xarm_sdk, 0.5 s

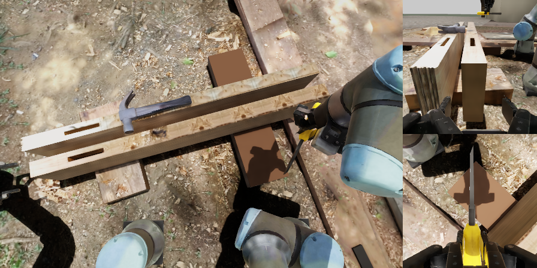R 311 -226 285, 0 0 -100, 53 85 0, 25. L 211 590 176, 24 -89 -38, -96 -27 1, 71. Camera 168 47 858, 24 0 -97, -1 -100 0
right.set_servo_cartesian([310.7, -226.0, 285.4, -180.0, -0.2, 148.1])
right.set_gripper_position(241)
left.set_servo_cartesian([211.1, 589.8, 175.6, 179.2, -67.8, -73.9])
left.set_gripper_position(692)

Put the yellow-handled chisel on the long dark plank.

right.set_servo_cartesian([258.3, -360.3, 246.4, -180.0, -0.2, 185.1])
right.set_gripper_position(0)
left.set_servo_cartesian([211.2, 589.9, 175.5, 179.2, -67.9, -73.9])
left.set_gripper_position(697)
